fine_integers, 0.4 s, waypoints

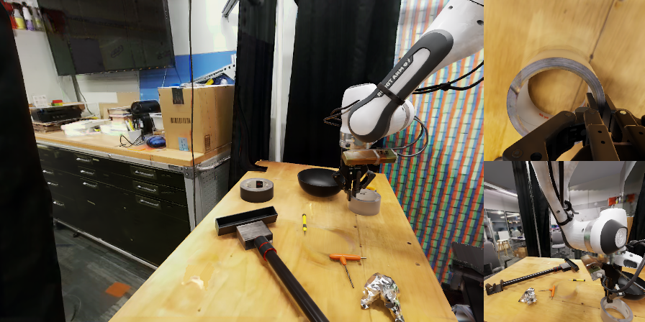R 498 -173 43, -3 -1 -100, 87 49 -3, 12. Camera 385 609 420, 54 -78 -32, -83 -55 -4
49790,-17308,4253,-15793,-26964,417,1186

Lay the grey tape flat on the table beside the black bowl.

50415,-17235,3961,-15798,-27190,32,3359
